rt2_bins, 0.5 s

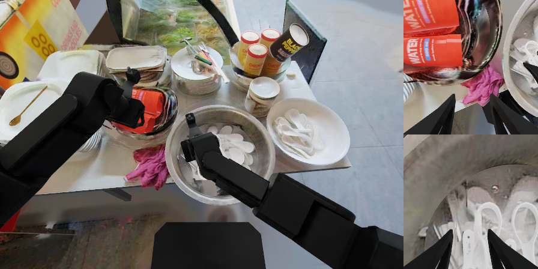R 493 50 70, 39 14 -91, 34 -94 0, 45. L 517 224 210, 24 -9 -97, -34 -94 0, 45. Base. Camera 220 28 638, 50 0 -87, 0 -100 -1

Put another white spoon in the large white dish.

0 127 128 127 128 129 128 255 128 128 128 128 128 128 139 128 128 128
